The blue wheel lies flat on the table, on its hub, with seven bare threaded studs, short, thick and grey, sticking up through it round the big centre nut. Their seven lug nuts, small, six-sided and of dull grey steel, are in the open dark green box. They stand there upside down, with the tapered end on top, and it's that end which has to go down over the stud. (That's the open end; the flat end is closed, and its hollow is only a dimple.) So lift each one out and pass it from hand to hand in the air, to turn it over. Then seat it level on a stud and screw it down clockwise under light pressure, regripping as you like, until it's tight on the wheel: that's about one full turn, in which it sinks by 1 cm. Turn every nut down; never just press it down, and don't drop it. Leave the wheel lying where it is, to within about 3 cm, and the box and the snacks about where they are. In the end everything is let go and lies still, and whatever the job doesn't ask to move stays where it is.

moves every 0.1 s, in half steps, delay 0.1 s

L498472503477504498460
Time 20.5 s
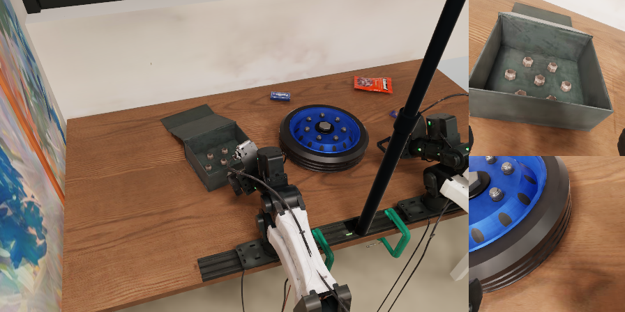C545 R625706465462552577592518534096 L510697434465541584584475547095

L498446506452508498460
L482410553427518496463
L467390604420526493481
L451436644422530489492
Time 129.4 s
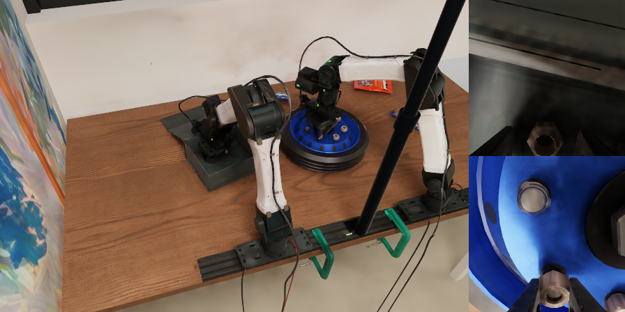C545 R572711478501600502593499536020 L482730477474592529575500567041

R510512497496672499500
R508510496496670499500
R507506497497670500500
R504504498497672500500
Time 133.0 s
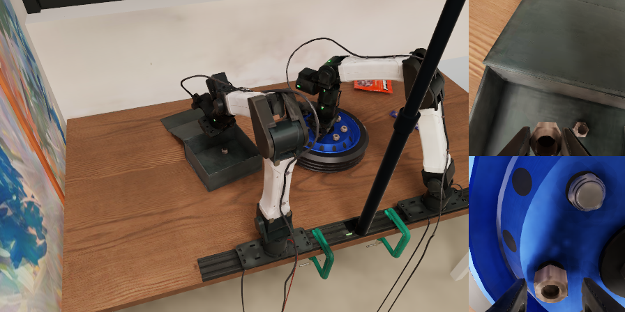C545 R574711478501600499556500583037 L482701476466581547575493566020

R494498501 L505494496500500500504
R495498504 L504494498
R495498504 L503494500
R496496502 L501496498500500500490
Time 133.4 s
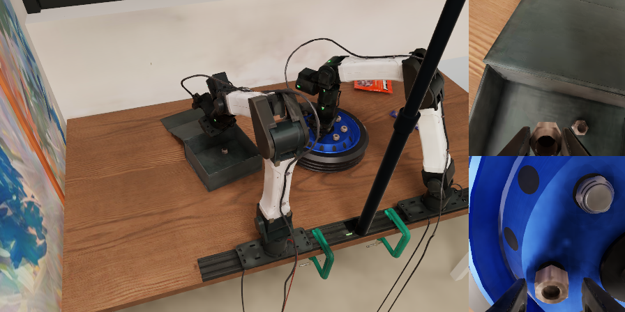C545 R574712478501600499552501586037 L483701476466581547575493565020

R496496502
L500498500500498500504
hold
hold
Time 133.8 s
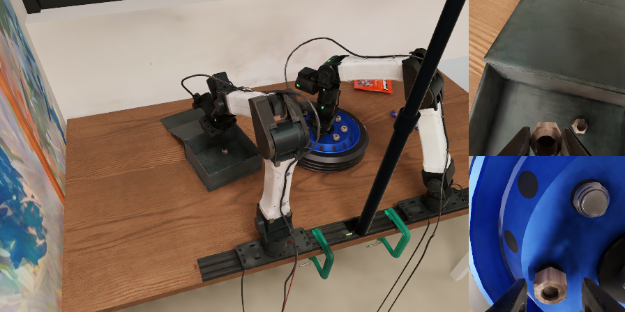C545 R573711478501600499552500585037 L483701476466582547575493565020

L497498500500498500490
hold
L496498502502498501504
R498500499500500500477 L512476501527492490500
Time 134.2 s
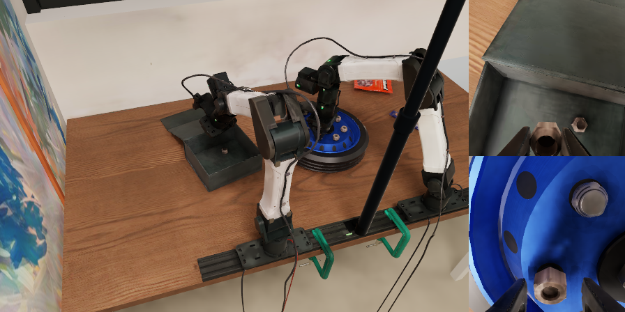C545 R573711478501600499553500585037 L483701476467582547575493565020

R500500500500500500477 L529456501551486480500
R501504498500542500489 L562426495584484454490
R504508501500586500494 L588410493606488432490
R508510499500620500494 L623422488607506406504
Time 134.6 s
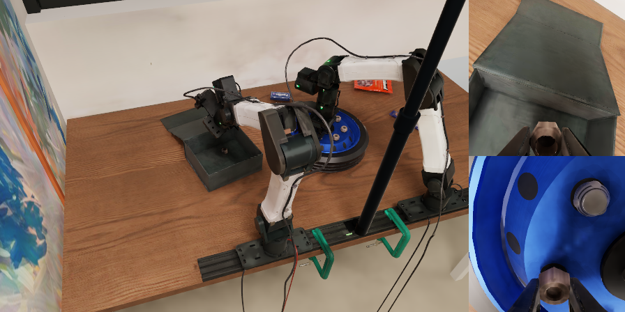C545 R573711478501600499560500580020 L488691476468564570569466564020

R508512499500638500494 L646440483598524391500
R510514497500648500504 L671466478573550375500
R510512497501652498500 L688482475553572369490
R510510500500654497500 L671492478529578386490
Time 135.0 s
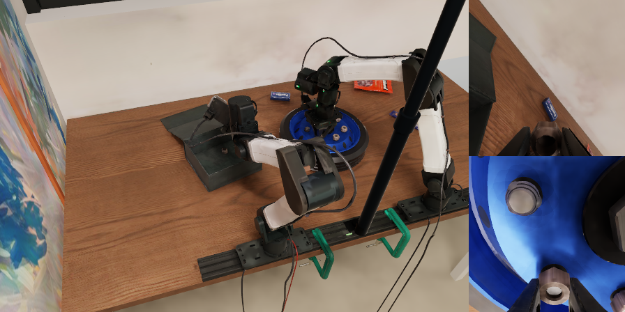C545 R572711478501600499596499529020 L507676474496520598543412519020

R510510500500656497500 L650504478506578404504
R507506500500656497500 L595520483490556437500
R507504500500656497500 L555524487486536464500
R507502500500614497500 L530522492489520480490
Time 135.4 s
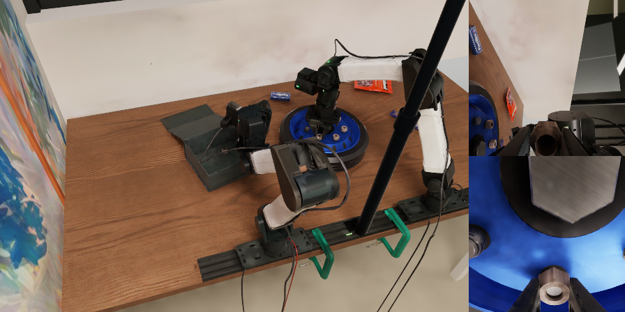C545 R572712479501600500591499458020 L525673472530501595505400500020

R506502502501572498500 L518518495494514491490
R506502502501538498500 L514518498496510495504
R506502502501522498500 L511520498495508497500
R506502502501514498500 L508516499496506499500
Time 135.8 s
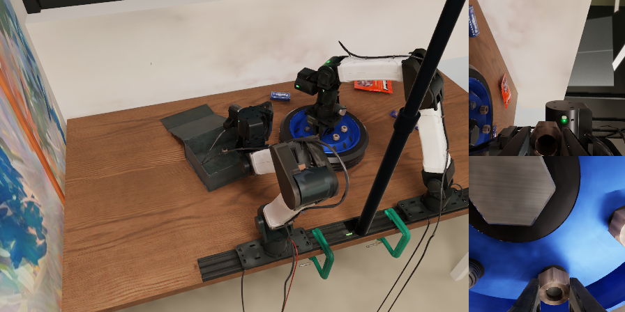C545 R572712479502600499570499428020 L528674471535501594499400502020

R506502502501510498500 L506508499497504500490
R507502500 L503504500
R507502500 L500502500499500502504
R507502500
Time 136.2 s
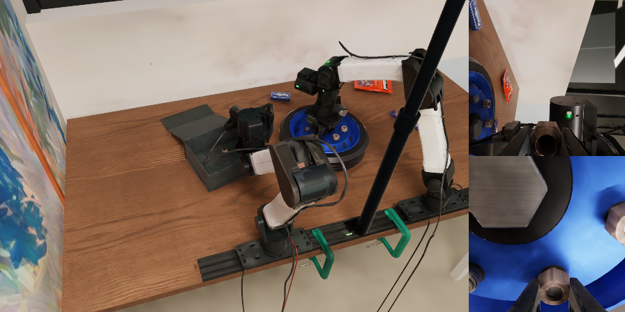C545 R572712479502600500566499425020 L528675471538502593498400503020

R507502500
R507502500 L499500502502498501490
R506502499
R506502499 L497500500502498501504
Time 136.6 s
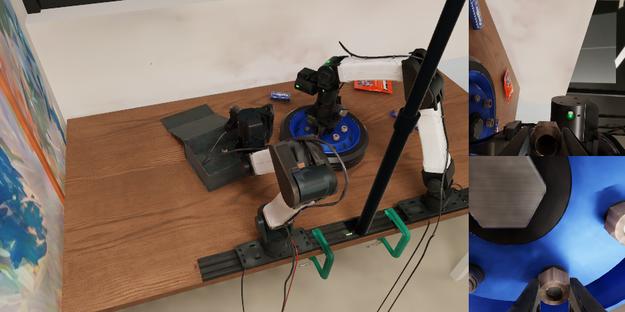C545 R572712479502600500565499424020 L529675471538503593498400503020

R506502499
R506502499
R506502499 L497498500502498501490
R506502499
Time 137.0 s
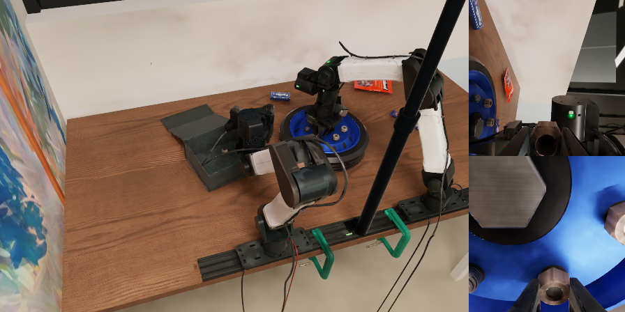C545 R572712479501600500565499424020 L529675471538502593499400503020

R504502501 L497500500500500500504
R503502500
hold
L500500500500500500490
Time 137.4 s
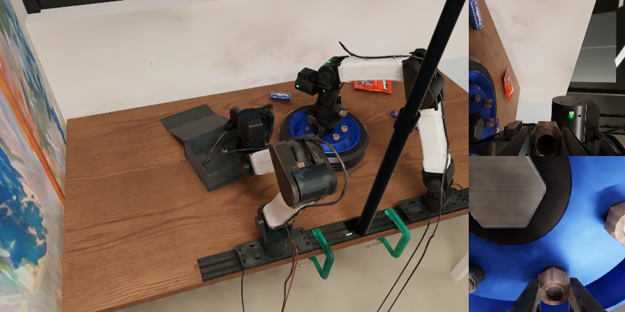C545 R572712479501600500566499424020 L529675471538502593499400503020

R503502500 L499498502
L497498500500500500504
R503502500
R503502500
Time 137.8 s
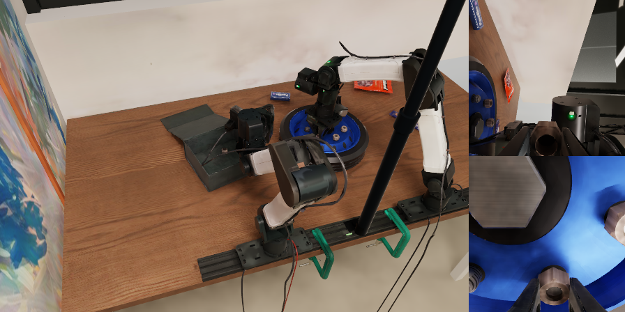C545 R572712479501600500566499424020 L529675471538502593499400503020

L502498501500500500490
R503496500500498500533
R503490500502498501533 L500498500500500500504
R492464501506490526518
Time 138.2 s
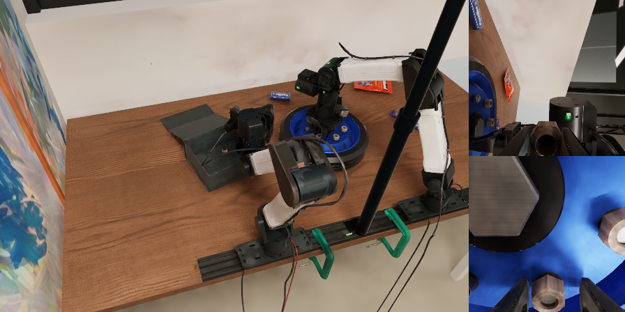C545 R573713479504600500566497425043 L529675471538502593499400503020

R479436505512484550500
R478416500521458581500 L500498500500500500490
R469398495530436607500
R471396475545414610500 L518498495502504501504
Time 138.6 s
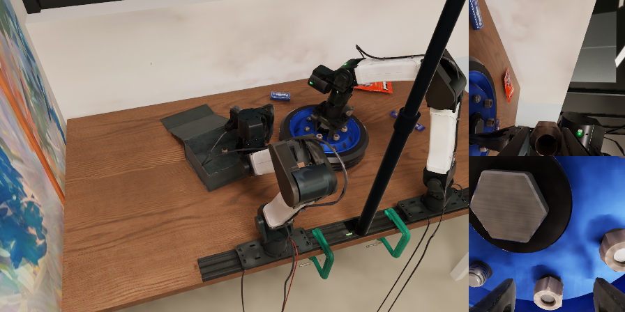C545 R575708481481597512570522432052 L529675471538502593499400503020

R471402458557400603500 L534498490502510501500
R471410443572392589500 L563498480503520500500
R473410437586390580500 L586500472504526501490
R475408434599392572500 L599504469503532500490
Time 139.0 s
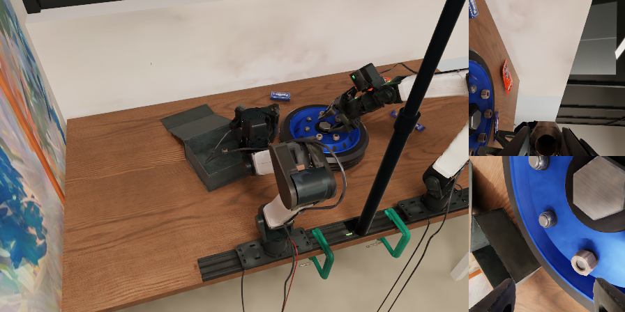C545 R574698481430567525564574480052 L535675470544502590499400502020

R482406429609394564500 L601502471503532500504
R487410425618398558500 L599500474500534500500
R491412423626400554500 L599498474500534500500
R493422422629404549500 L584496481500530500490
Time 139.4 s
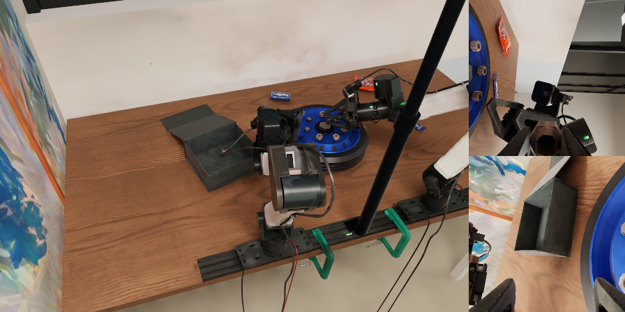C545 R573687476405528517532580551052 L552675465562501579499400502020

R499440424630410545500 L571496486500524500490
R504454427616422537500 L548496494500516500504
R507464434600432531500 L534490500501512498500
R508472447576446521500 L518484505503506500500
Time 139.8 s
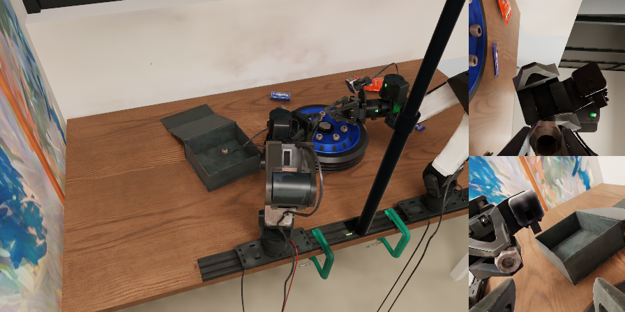C545 R573679469400502492493532595052 L564677462572503569500400505020

R509480460556456515500 L510482507506502499490
R507476473539468510500 L505480506
R505474482526474508500 L504484505506502499504
R504474488520480507500 L503484507
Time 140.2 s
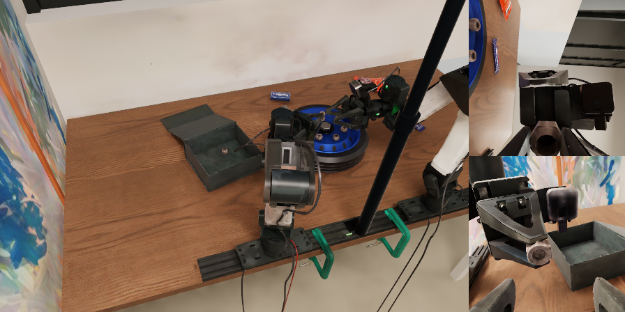C545 R574679464402500478478509597052 L565677462573503568500400505020

R501474491515482506500 L503484507
R500474493514484505500 L502486504503500500490
R501474496512484504500 L500488503
R502480494509486504500 L502494501500500500504
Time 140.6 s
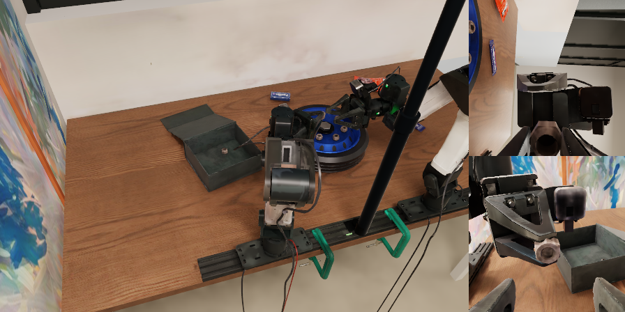C545 R574677464403500475475504597052 L565676463573502568500400503020

R503488492506488502500
R501498491500492500500
R501500496 L501500498500500500490
hold
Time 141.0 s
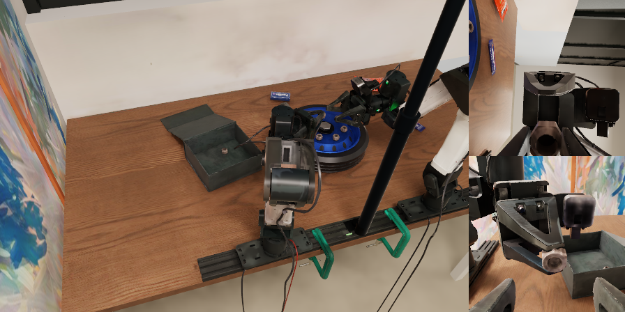C545 R574676463405499470470500595052 L565675463573502568500400503020

L500498500500500500504
hold
hold
hold
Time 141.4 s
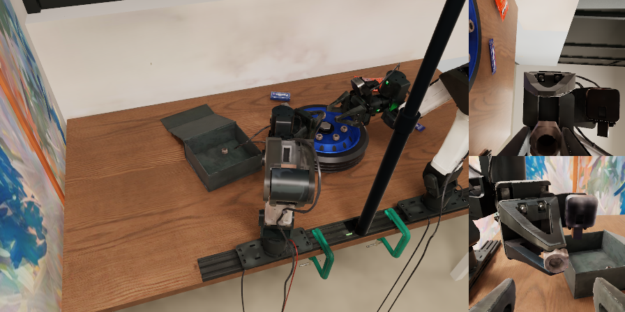C545 R574676463405499469469501595052 L565675463574502568500400504020

L498498499501500498490
hold
L500500500500500500504
R482502497
